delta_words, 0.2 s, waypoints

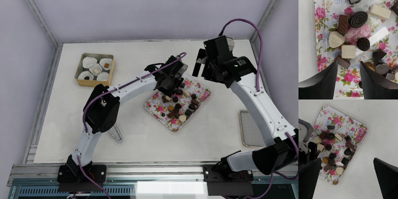R 215 690 498, 9 72 68, 96 10 -24, 87. L 74 877 532, 33 86 40, 78 -1 -62, 36. Camera 948, -2 87 49, 100 2 0

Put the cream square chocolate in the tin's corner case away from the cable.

R right 0 tipaway 0 L right 1 down 7 away 3 cw 2 close 1
